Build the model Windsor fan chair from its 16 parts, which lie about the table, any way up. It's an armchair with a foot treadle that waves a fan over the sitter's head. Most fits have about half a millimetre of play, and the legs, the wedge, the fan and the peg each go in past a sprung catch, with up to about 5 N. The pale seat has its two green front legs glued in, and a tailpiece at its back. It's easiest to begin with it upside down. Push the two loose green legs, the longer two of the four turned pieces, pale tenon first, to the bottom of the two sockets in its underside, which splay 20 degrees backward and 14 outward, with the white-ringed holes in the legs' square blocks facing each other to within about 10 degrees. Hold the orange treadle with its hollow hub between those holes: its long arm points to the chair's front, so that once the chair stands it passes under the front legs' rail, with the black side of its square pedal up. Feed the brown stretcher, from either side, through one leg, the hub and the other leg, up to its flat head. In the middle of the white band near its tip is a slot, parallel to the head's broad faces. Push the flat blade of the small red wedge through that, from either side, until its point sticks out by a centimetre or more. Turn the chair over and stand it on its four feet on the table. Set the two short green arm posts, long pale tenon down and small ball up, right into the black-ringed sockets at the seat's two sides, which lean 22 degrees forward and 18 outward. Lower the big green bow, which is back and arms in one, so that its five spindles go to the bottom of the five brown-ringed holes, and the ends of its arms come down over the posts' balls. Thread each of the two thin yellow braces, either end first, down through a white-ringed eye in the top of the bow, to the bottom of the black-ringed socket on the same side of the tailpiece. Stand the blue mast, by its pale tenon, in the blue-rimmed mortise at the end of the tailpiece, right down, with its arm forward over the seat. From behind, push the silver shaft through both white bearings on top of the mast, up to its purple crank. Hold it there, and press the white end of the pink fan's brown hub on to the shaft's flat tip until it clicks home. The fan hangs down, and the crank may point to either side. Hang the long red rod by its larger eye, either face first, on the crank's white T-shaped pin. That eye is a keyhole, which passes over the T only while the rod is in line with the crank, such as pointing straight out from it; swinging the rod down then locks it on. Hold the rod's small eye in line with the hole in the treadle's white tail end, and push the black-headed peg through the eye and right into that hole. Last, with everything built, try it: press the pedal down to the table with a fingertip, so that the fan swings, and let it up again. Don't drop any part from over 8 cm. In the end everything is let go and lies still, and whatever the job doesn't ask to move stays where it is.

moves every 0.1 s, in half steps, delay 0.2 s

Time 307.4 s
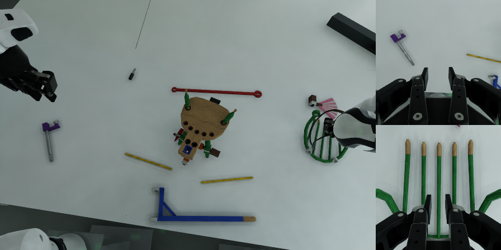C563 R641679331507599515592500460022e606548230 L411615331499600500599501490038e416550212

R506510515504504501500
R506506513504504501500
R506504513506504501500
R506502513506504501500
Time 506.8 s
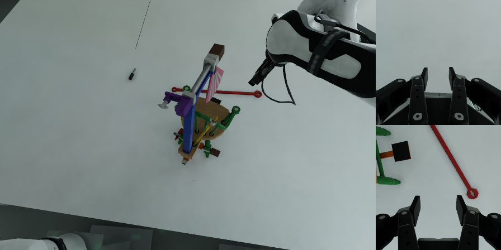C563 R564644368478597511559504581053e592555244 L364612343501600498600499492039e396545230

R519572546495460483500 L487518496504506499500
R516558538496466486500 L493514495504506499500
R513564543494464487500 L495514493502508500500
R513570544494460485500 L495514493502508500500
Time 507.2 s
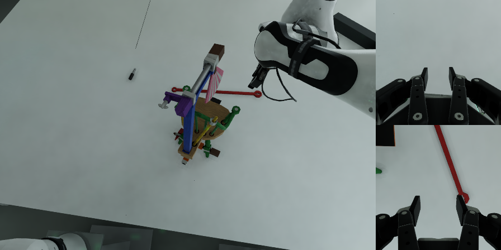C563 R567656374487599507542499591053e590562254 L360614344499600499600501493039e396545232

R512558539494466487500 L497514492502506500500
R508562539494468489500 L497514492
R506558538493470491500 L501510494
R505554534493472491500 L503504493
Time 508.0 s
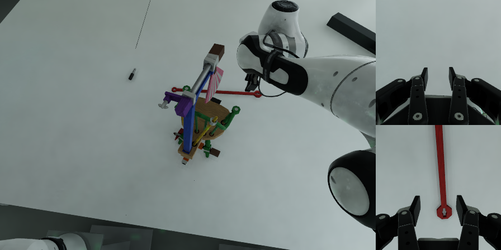C563 R569674384498600502515499599053e587578267 L359616344499600499600501490039e396545231

R505522505496490499500
R505520505496490501500
R505516503496492501500
R505516503496494501500
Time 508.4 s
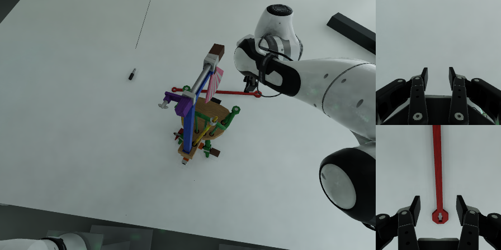C563 R569678385500600501512499599053e586581269 L359615343499600500599501490039e396545230

R504518501
R504516501
R504512501
R504508501
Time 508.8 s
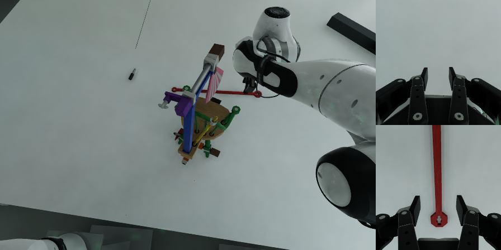C563 R569680385500600501510499599053e586583270 L359615343500600500599500490039e396545230

R504504501
R504502501
R504502501
R504502501
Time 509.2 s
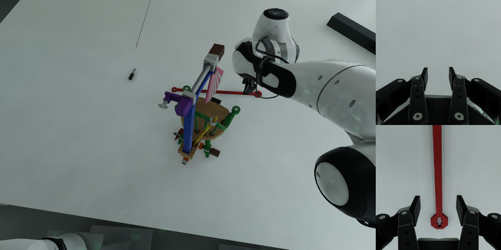C563 R569681385501600500510500599053e586583271 L359615343500600500599500490039e396545230

R504502499
hold
hold
hold
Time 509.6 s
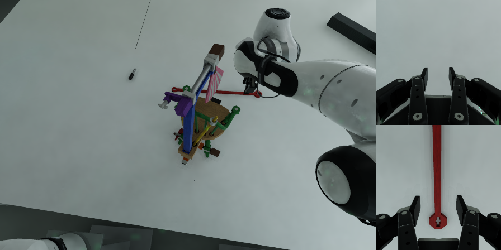C563 R569682386500600500509500600053e587584271 L359615343499600500600501490039e396545230

hold
hold
hold
hold
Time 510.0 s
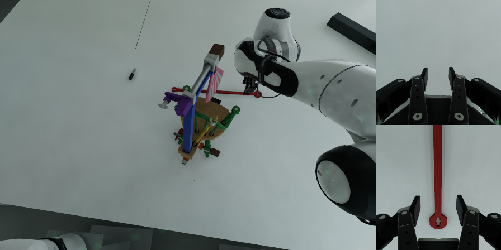C563 R569682386500600499508501600053e587584271 L359616343499600500600501490039e396545230

hold
R502504500
R502510500
R502522500
R502530500
R500528500
R501526504
R499522506
R499522508
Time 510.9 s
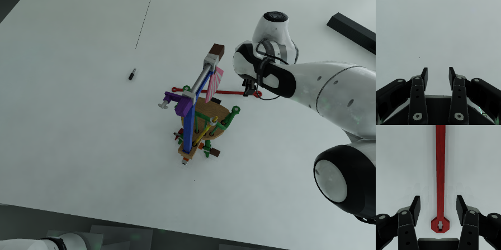C563 R569685385500600498508502600053e587585272 L359616343499600500600501490039e396545230

R499516508
R499516508
R499516508
R499514508
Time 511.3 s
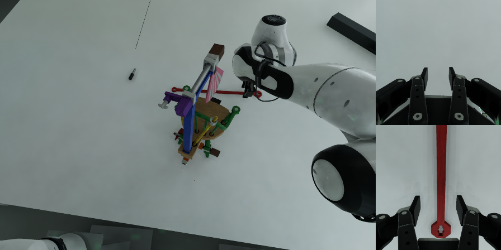C563 R569688384500600497508503600053e587586273 L359615344499600500600501490039e396545230

R499512508
R499510508
R499508508
R499506508
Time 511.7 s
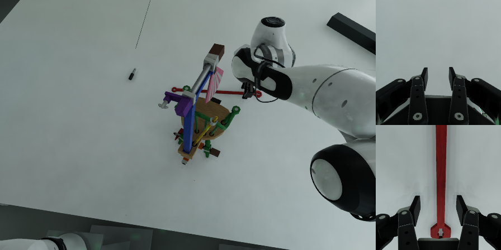C563 R569689385500600497508503600053e587587273 L359616344499600500600501490039e396545230

R499506508
R499504508
R499504504
hold
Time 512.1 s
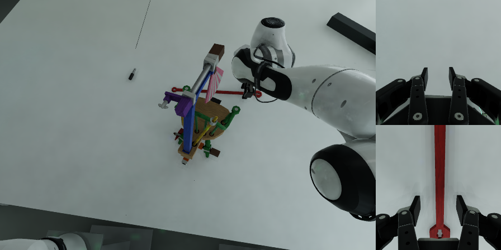C563 R569690385500600498508502600053e587587273 L359616344499600500600501490039e396545230

hold
R501502496
R501500496
R501498496
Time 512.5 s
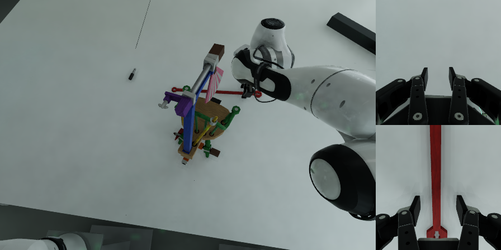C563 R569690386500600499508501600053e587588273 L359616344499600500600501490039e396545230

R501498496
R499496496
R499496496
R499496496
R499496496
R499496496
R500496498
R502496498
R502496498
R502496498
hold
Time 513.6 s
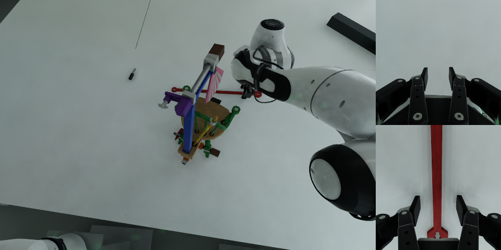C563 R569691386500600499508501600053e587588273 L359615344499600500600501490039e396545230

hold
hold
R500502500500500500460
R500502500500500500460
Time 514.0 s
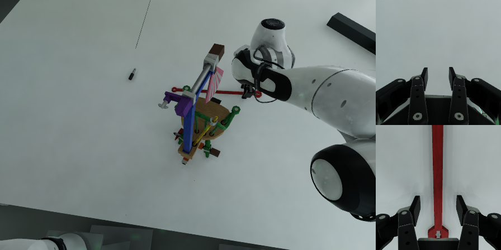C563 R569690386500600499508501600053e587587273 L359615344499600500600501490039e396545230

R500500500500500500460
R500500500500500500463
R500500500500500500478
R500500500500500500488
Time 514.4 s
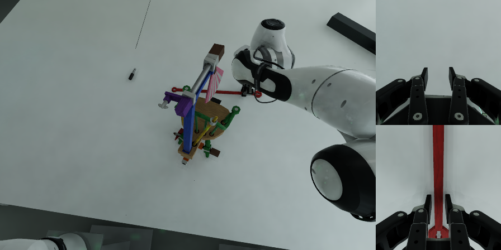C563 R569690385500600499508501600017e587587273 L359615344499600500600501490039e396545230

R500500500500500500488
R500500500500500500488
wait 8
R500492500
R500484500
R502458500500502498490
R506436497499504496490
R517402489500508488490
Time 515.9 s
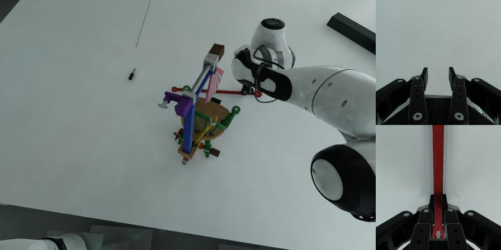C563 R569689386500600500508500600011e587586273 L359615344499600500600501490039e396545230

R528378483499512480490
R537358476500518472490
R542350473501522469490
R550328468505530467490
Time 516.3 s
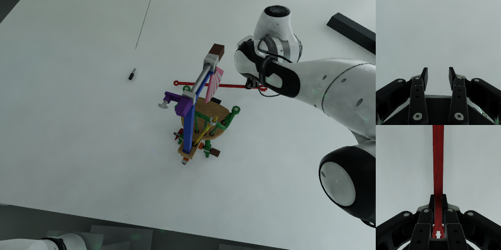C563 R572676386506600501512498599011e587581269 L359615344499600500600501490039e396545230

R555312463510536464490
R558298456517540467490
R555290453522542470490
R542288443527540476490
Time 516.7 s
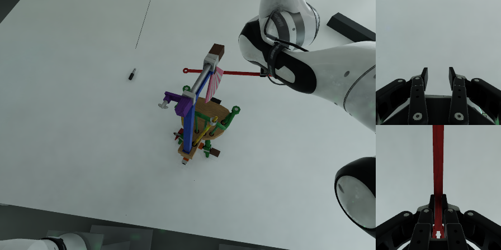C563 R579655382520598503524493597011e586573263 L359615344499600500600501490039e396545230

R530292434531536479490
R497306428533518477490
R468320424532502473490
R436348427524480462490
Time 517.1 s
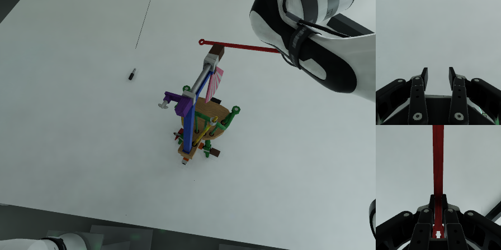C563 R587618376537592513541471586011e585561250 L359615344499600500600501490039e396545230

R416372432519468454490
R406394442512462447490
R405406450507462442490
R408402456506466438490
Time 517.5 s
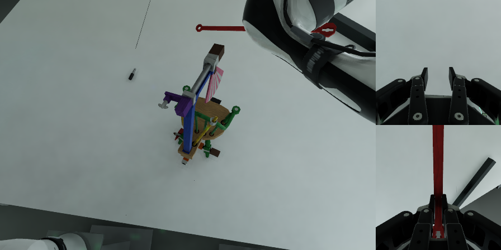C563 R578592368552579531525451584011e585552236 L359615344499600500600501490039e396545230

R411394459508468434490
R408378454510472434490
R403366449514476433490
R397354435520482436490
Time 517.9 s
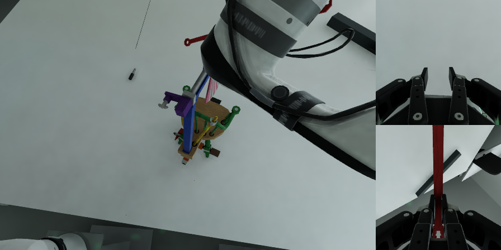C563 R563576362567556548491442581011e582550229 L359615344499600500600501490039e396545230

R391346424525486439490
R387348411532492446490
R383352403537496454490
R380368392543498465490
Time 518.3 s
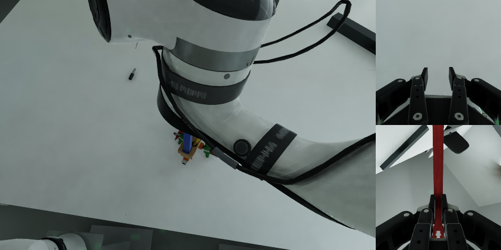C563 R547554353575524562463438569011e577549225 L359615344499600500600501490039e396545230

R376382384547500474490
R367412375550498486490
R358438371556494495490
R347490378554486510490
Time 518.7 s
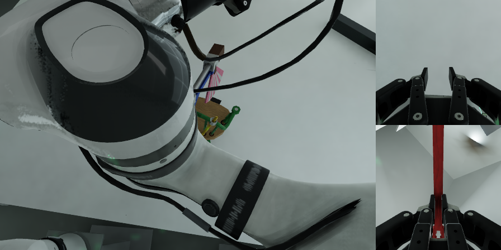C563 R528531335573493568447432551011e573549220 L359615344499600500600501490039e396545230

R342532387552478520490
R348588409541472528490
R355624428533470531490
R375660453519470533490
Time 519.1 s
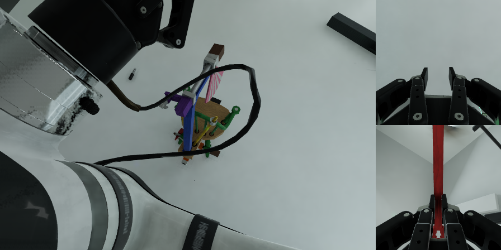C563 R508525317567477571445421526011e568551218 L359615344499600500600501490039e396545230

R392684471510472535490
R421698486495476535490
R438704494488480536490
R457690499481484533490
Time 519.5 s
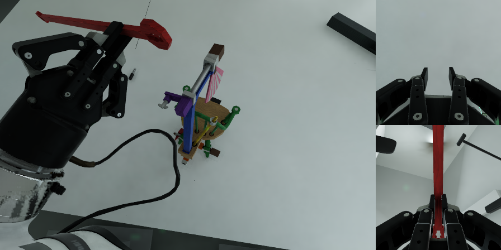C563 R484548306554476581458409501011e560555217 L359615344499600500600501490039e396545230

R470676501478488530490
R484648503480494525490
R493628507479498522490
R505598517482502515490
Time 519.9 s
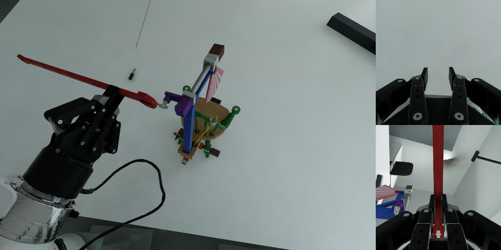C563 R475573304546488588473404501011e556557217 L359615344499600500600501490039e396545230

R510578527484504513490
R515556530487506508490
R517544530489506506490
R513534520488506504490
